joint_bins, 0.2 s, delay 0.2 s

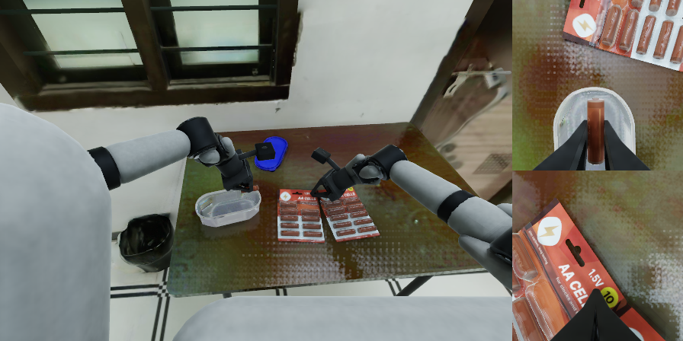R joints -23 31 -31 -82 15 40 -49, 549 -111 15, 15 61 -78, 77 -56 -30, 0. L joints -42 44 -55 -104 14 43 -44, 503 84 99, 9 -40 -91, -97 -23 0, 13. Torso joints 659. Base. Camera 64 61 613, 70 0 -72, 0 -100 0

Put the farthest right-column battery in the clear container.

128 129 128 127 128 128 128 0 130 132 129 127 129 127 130 0 128 128 128 128
